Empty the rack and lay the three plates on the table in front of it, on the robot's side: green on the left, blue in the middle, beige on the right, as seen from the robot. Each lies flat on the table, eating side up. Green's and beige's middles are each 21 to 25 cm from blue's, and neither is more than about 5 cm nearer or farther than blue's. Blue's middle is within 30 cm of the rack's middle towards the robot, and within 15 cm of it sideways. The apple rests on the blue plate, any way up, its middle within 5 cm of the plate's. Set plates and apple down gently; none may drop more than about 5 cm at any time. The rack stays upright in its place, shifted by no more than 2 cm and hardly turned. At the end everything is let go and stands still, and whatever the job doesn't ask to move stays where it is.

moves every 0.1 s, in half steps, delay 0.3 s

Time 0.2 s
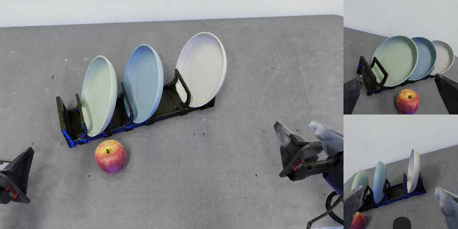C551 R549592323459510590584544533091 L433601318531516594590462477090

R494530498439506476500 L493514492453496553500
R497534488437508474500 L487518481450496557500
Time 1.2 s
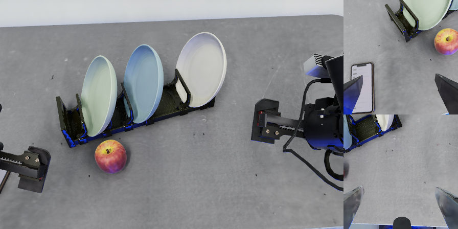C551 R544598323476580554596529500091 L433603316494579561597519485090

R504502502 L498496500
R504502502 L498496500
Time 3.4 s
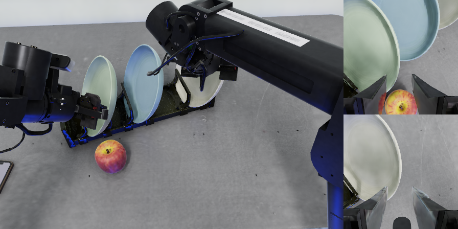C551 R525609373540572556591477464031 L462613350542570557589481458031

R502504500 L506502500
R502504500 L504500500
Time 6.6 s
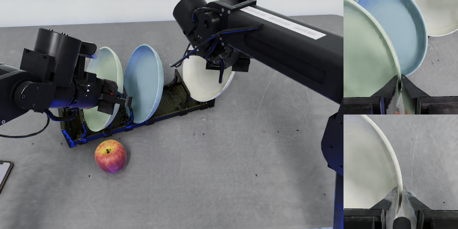C551 R538608380543570557590475463006 L473610356543569558588482456004

R538504440480486531495 L482506431490494529497
R534538428473482542496 L459534417485492543497
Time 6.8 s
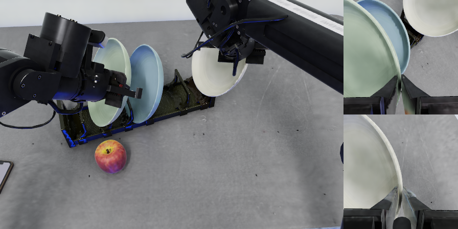C551 R543601377543570557590475463006 L479602353543569558588482456004

R531566418469478550496 L438562404481490555497
R527576414469476554496 L428580397476490561497
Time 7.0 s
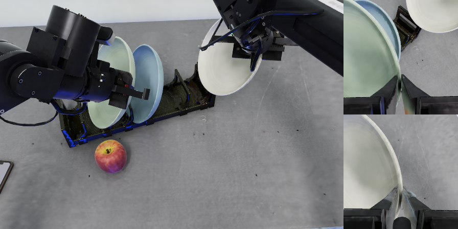C551 R548598372537575554592480465006 L480600348539572557589486457004

R523584411469476554496 L429586391476492559497
R521586413471476552496 L433584390477494555497
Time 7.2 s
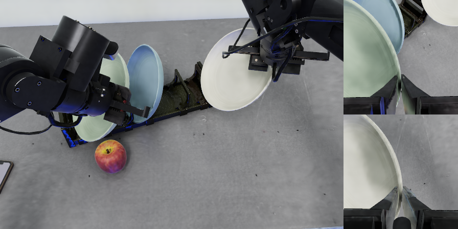C551 R553603364524585547595490471006 L476603340526580554591498459004

R520586411477476553496 L434584396477494551497
R518584411479478555496 L434586406477492549497
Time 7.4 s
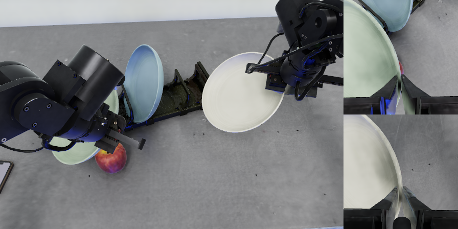C551 R558612354506593536597503476006 L470612330509587548591513460004

R513582413483480553496 L431596442477492551497
R511582415487480551496 L429602474477494553497
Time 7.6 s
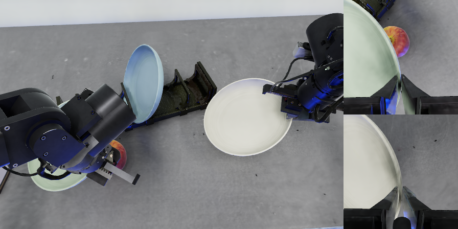C551 R562621345490596525597516479006 L465620319493591541588525459004

R503572446496484538496 L446590497486496539497
R493564476503488524496 L468576504493498522497
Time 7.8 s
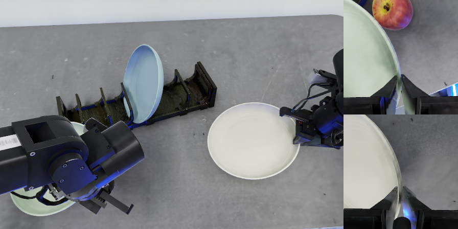C551 R566631335473595516594529481006 L459629311478592534583535458004

R488542499507492514496 L486550505497500510497
R490526505507496508496 L490532499500502506497
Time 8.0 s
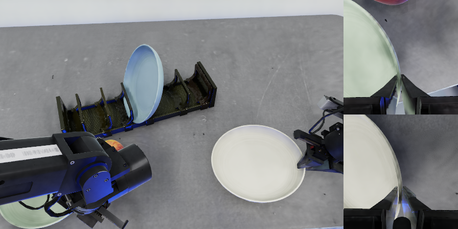C551 R568640327460591508589541481006 L453640309463589526578545456004

R492510505506498504496 L490512497
R496504502 L488502497
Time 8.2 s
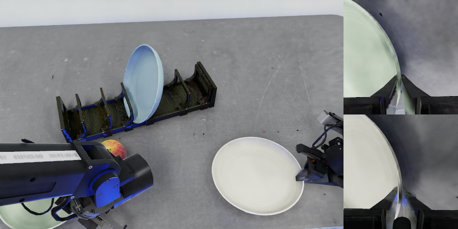C551 R568646325455589506587546483006 L452647310460588525577547456004

L488500495
L490500493
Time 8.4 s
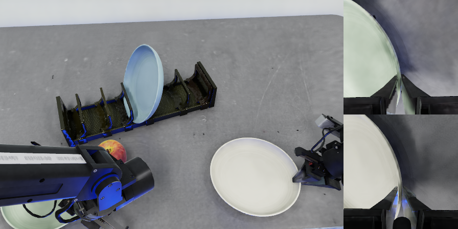C551 R568648325453588508586548485006 L452649310459588525576548456004

L490500493
L490498493
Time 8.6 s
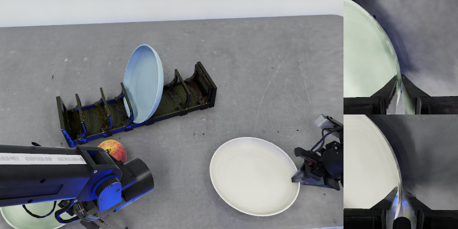C551 R567648325452587508586548485006 L452649310459588526576548456004

L492500494
L494500496
L494498496
L498498498
hold
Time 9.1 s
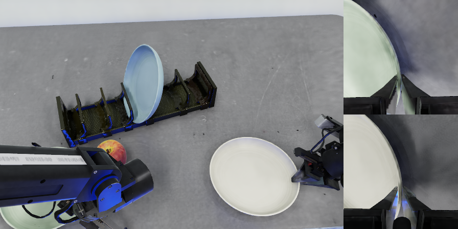C551 R567648325452587509586549485006 L451649310458587526575549456004

hold
hold
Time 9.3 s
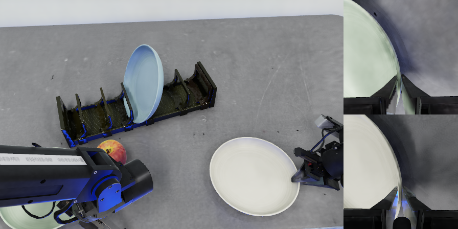C551 R567648325452587509586549486006 L451649310458587525575549455004

R500498500500500500518 L502498500500500500519
R502496500500500500518 L502498500500498500519
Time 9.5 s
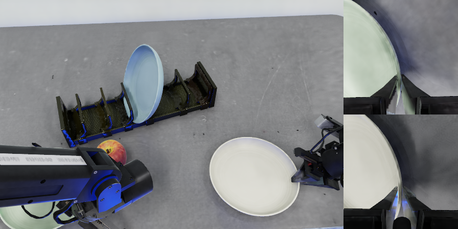C551 R567648325452587509586548486006 L451649310458587525575549455004

R508476498500500502512 L510480495500498498513
R518458499 L517464489
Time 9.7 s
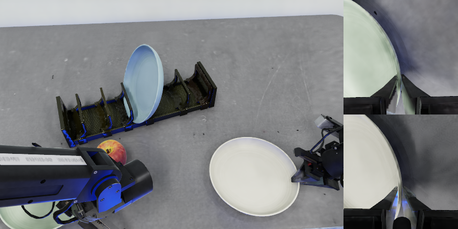C551 R567648325453588508586548486008 L451649310457587525575549455007

R514442503502500498500 L517450479508506496510
R504434506502498494500 L512446471516512495510
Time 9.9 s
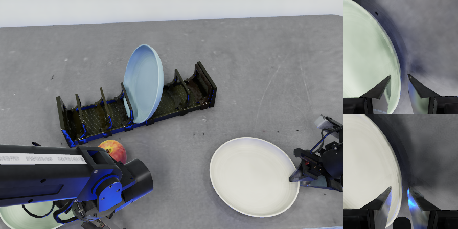C551 R568648325453588508587548486021 L451648310457587525575550455021

R462432530509494481500 L496454470531524492516
R425436547514494469500 L482466471543532489511
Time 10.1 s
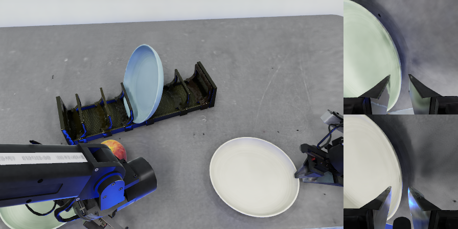C551 R570643325454588509587547486022 L453645309458587527575550455024

R398440560520498463505 L483472485543536481518
R394446568525504459505 L488472501540536470513
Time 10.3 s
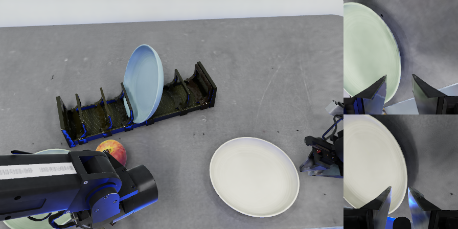C551 R569637327457590509589543489022 L454639306462586535573551454034

R390444569531506460500 L502470538519528459523
R390442569537506460500 L514468565497524456517
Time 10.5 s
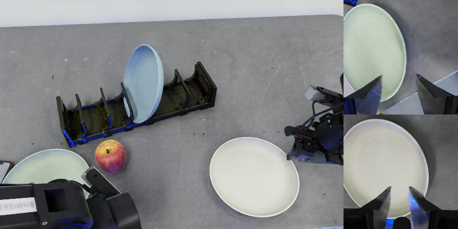C551 R560631331467594512594533497023 L451636302470581550569555452044

R388444565541508458500 L529476580485530447528
R386444563545508461500 L533488582481538445521
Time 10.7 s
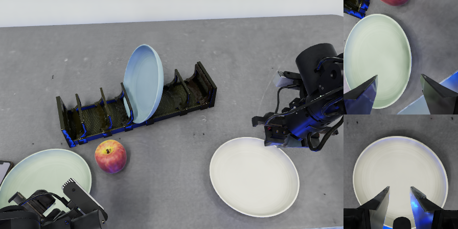C551 R548625337480596520598520502026 L449634303484578560570552451058

R384446559548508461500 L532500572496548442510
R384448557552508461500 L530502562510554438500
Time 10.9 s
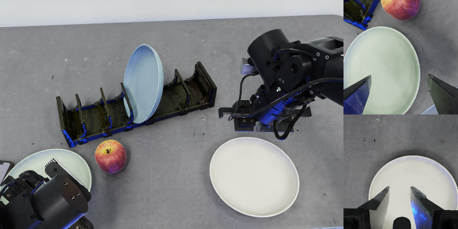C551 R536620342493595531600506505026 L448632310498581558576539448075

R382452555555508459500 L530498558516552443500
R383454553557508459500 L530488562515548449500
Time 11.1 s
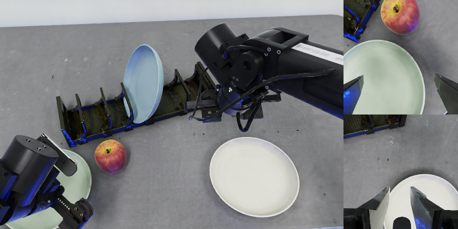C551 R524615348505589545600492506026 L449632317517584552576522439089

R397464550554508461500 L531488550512534463500
R411472547550510465500 L532490538511522477500
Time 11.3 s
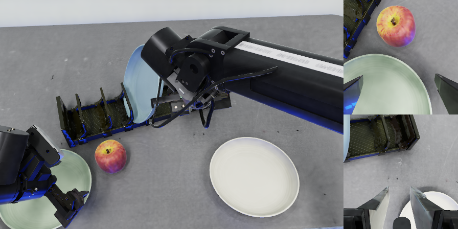C551 R511611353516579559598478503026 L450635322539579548571508430090

R449484543536508476500 L525488522509514487500
R480496535523506485500 L515486511508508493500
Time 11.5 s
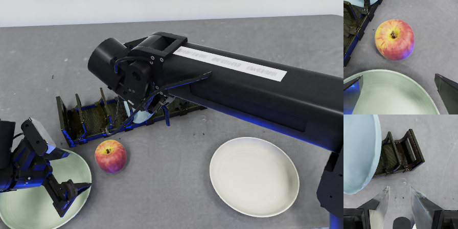C551 R498607357526565572594465498026 L452636327555571544563499422090

R499496524512504495500 L510486505506506494500
R501498514506504500500 L508488504506504494500
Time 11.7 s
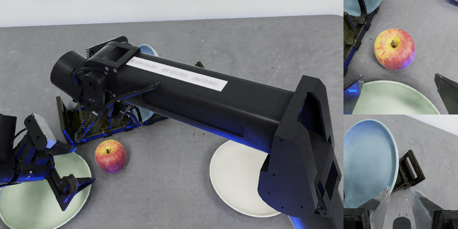C551 R489606362533551579590456491026 L454636330561568542559496419090

R500500508 L510488505506504494500
R502500506 L508488504506504496500
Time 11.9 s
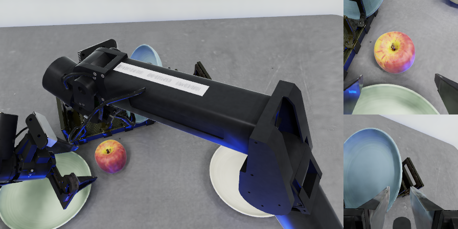C551 R488605364536545582588453488026 L454636330562567541558497419090

R502504504 L506492502
R502504504 L504494500
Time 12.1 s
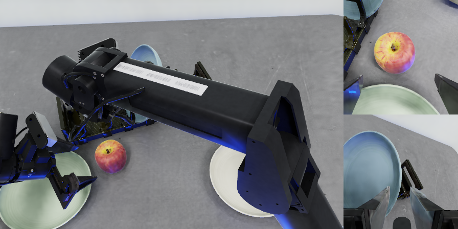C551 R488605365536545582587453487026 L454636330562567541558497419090

R502504504 L502496500
hold
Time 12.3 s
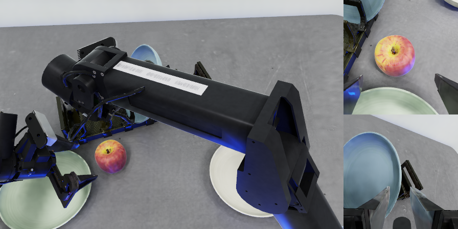C551 R488605365536545582588454487026 L455635331563565542557497418090

hold
hold
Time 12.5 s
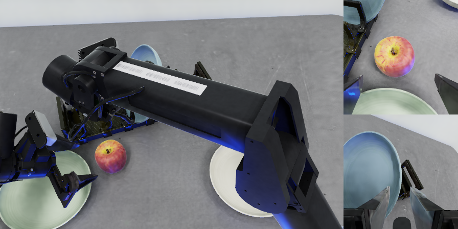C551 R488605365536545582588454486026 L455634331563565542557498418090

hold
R505508512 L511512513
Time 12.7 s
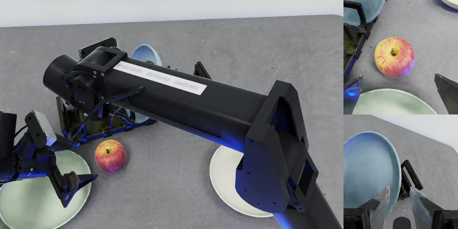C551 R488605365537544582588454486026 L455634331563565542557498418090

R512518525502498500500 L521524523
R520524539500498500494 L530538536
R519520549502498502494 L535542542
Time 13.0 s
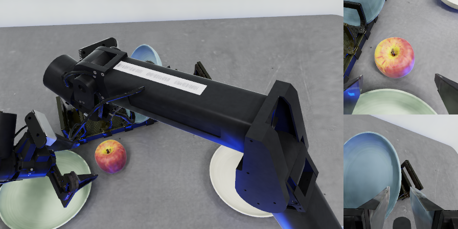C551 R488606366537544582588454485026 L456635331564565542556498418090

R514516541500496504494 L536538540
R506514530 L530532534
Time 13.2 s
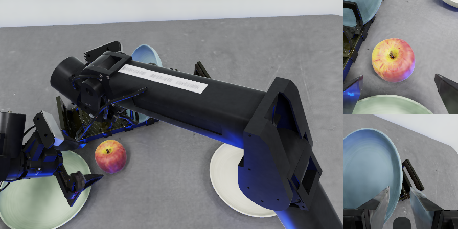C551 R490609368537543582587453485025 L458638333564565541555498417090

R497502514498496504494 L522524527
R494498506498496502495 L517522523
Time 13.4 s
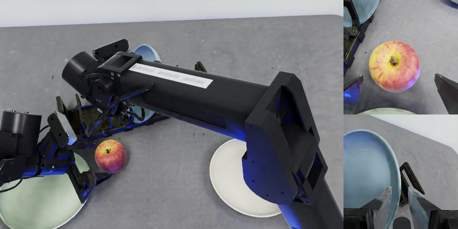C551 R493611373538543582587453484021 L462642336564565541555498417090

R494500500498496502484 L509512517500496500460
R496502500498498502486 L502506508500496500460
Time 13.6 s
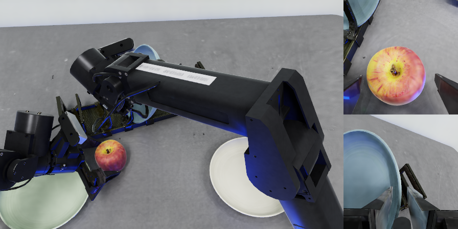C551 R494612376537543582587454485018 L465645339564565541555498417090

L498504504500496500460
R496498500 L498504504498498502460
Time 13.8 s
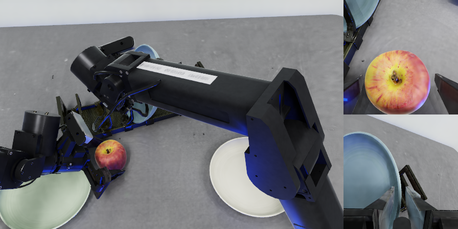C551 R494612376537543582587454485010 L467647341564565541555498417083

R496498500 L498506502498498502460
R496500500 L496506500498498502460
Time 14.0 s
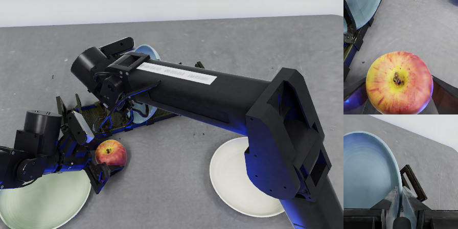C551 R494612376537543582587453485006 L467647341564564542556498417070

R496498500 L498504500
R496498500
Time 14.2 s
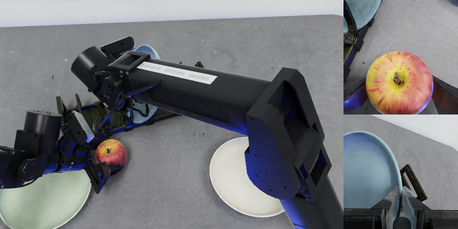C551 R494612376537543582587454486006 L467647341564564542556498417069

hold
hold
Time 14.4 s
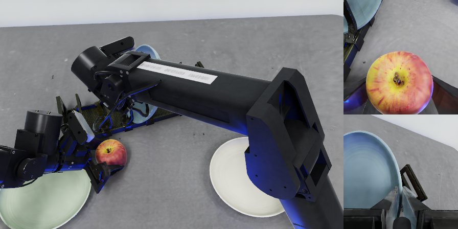C551 R494612376537544582587454486006 L467647341564564542556498417069

hold
hold
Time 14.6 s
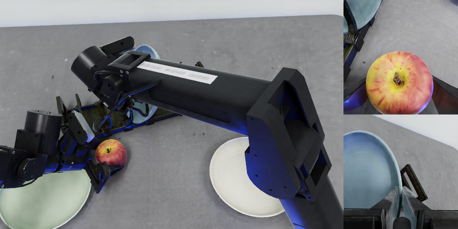C551 R494612376536544582588454486006 L467647341564564542556498417069

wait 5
R508484495 L498486500
R517470489 L498470498
R529448482 L483450491502498500490
R537440478 L469434488506496498490
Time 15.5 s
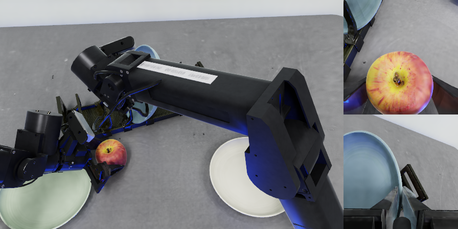C551 R494612376536544582588454486006 L467647341563565542556498417069

R548430471 L433444486504492496490
R556426469498500492496 L407458482502490496490
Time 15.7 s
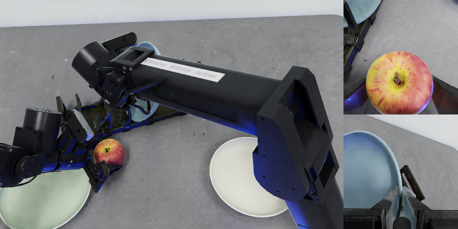C551 R495608375535544582588456486006 L466645341562566542557498418069

R552446463496500500496 L407476476500492496490
R545470457496500508496 L423484475500496494490
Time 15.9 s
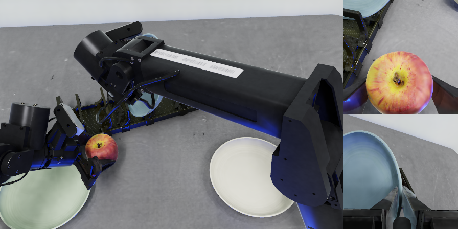C551 R498601373534544583589458486006 L461638340560566545561499420069

R532518440490500525496 L453494479
R521550427487498541496 L475496486502502496490
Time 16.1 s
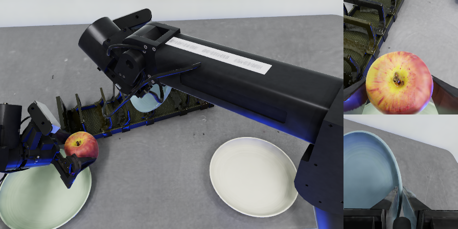C551 R502593369533544583590458486006 L450636339557566549566499425069

R509578414485500555496 L496492494504504496490
R506590410484504563496 L504490498506506496490
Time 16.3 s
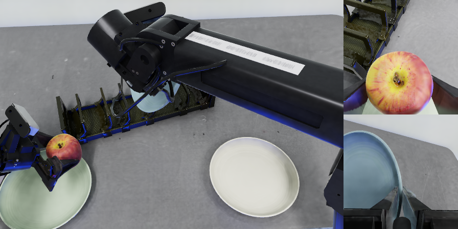C551 R506591365530548583592463488006 L442636337556566550568498427069

R504602408480506563496 L508488500506506496490
R502606410480508561496 L508486500506506494490
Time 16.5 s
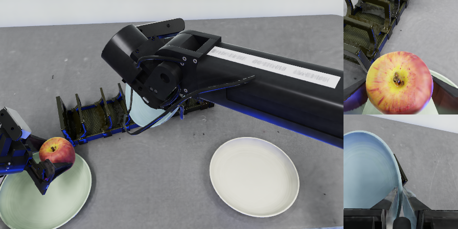C551 R507597356521556580597477490006 L440637336555567550569497427069

R501610414478510557496 L508486502504504494490
R501610416479510555496 L508488500504504494490
